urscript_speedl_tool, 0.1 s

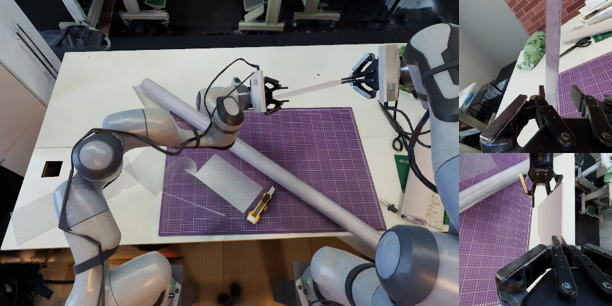R 362 617 561, -54 72 44, -12 -58 81, 4. L 211 780 640, 91 28 31, 11 55 -83, 44. Camera 1056, 0 89 45, 100 0 0

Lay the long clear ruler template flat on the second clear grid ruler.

speedl(in_tool([0.000, 0.000, 0.000, 0.00, 0.00, 0.00]), a=5) # right
rq_move(255) # right
speedl(in_tool([0.000, 0.000, 0.000, 0.00, 0.00, 0.00]), a=5) # left
rq_move(128) # left
